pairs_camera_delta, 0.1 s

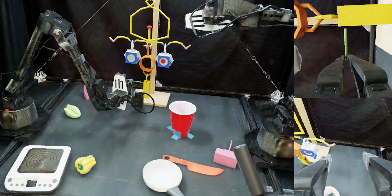R 193 -232 937, 0 -3 100, 100 -5 -1, 53. L -68 -68 1173, 45 -43 79, -3 87 49, 3. Camera 618, 4 -88 -47

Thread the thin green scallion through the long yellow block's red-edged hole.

R: position x=+0 y=+0 z=+0 rotation rx=+0.0 ry=+0.0 rz=+0.0 grip=-1 | L: position x=+1 y=+1 z=-5 rotation rx=+0.0 ry=-1.1 rz=-0.6 grip=-1
